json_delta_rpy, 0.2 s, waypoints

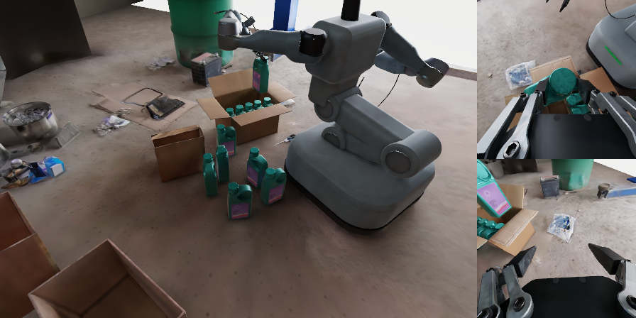R 297 -337 361, 78 20 -59, 25 -97 -1, 101. L 467 45 473, -30 -57 -77, -89 46 0, 48. Camera -709 1080 1105, 60 -43 -68, -58 -81 0

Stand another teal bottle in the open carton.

{"left": {"position": {"x": 18.1, "y": -11.1, "z": -3.5}, "rotation": {"roll": 0.3, "pitch": 0.4, "yaw": -2.6}, "grip": 0.05}}
